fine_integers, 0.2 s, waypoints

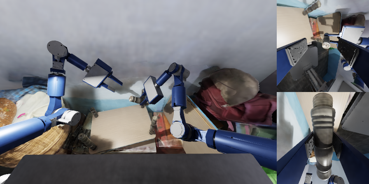R 529 -20 380, 1 51 -86, -98 -18 -12, 37. L 550 134 500, 1 -70 -71, 2 -71 70, 69. Base. Camera 118 -2 889, 70 0 -71, 0 -100 -1
52936,-1961,38003,-20934,16820,4408,3665,55023,13391,49981,23657,275,70,6891,0,0,0

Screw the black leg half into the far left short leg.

53347,1638,38603,-19101,18487,5881,0,55021,13398,49989,23723,270,71,6870,-1,-2,4
